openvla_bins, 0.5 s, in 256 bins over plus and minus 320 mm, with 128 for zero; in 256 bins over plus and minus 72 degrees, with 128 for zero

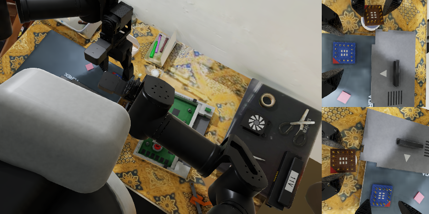R -110 12 983, -31 17 93, 36 -89 29, 51. L -160 -105 999, -18 58 80, -85 -49 17, 67. Camera 977, 0 -32 -95

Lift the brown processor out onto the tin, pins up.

128 130 134 128 128 128 178 128 129 128 128 128 128 188
